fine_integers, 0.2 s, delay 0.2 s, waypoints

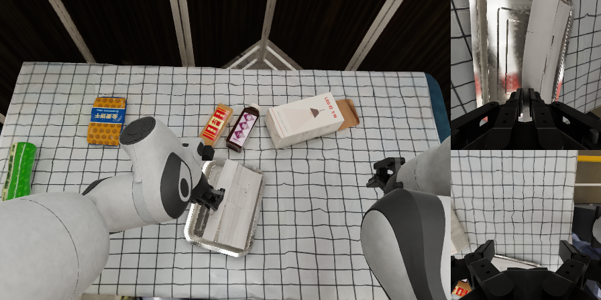R 334 -298 309, 0 -1 -100, -100 -1 0, 85. L 378 16 103, -19 -35 -92, -13 -92 38, 10. Camera 225 -17 872, 36 0 -93, 2 -100 1
33438,-29793,30925,22240,-22041,132,8490,37835,1588,10337,27434,-2336,-2363,996

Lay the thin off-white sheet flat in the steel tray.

33500,-29793,30894,22241,-22040,128,8489,38795,3607,7137,27490,-2417,-2100,40
